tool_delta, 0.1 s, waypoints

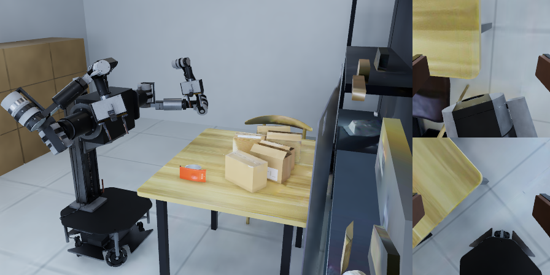R -392 545 1535, 29 95 -12, -87 21 -44, 74. L -72 640 2385, 18 98 -11, -92 21 34, 74. Base. Head 0 28. Camera 828, 0 34 94, 100 0 0

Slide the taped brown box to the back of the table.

R500500500 L500500500 B514496507
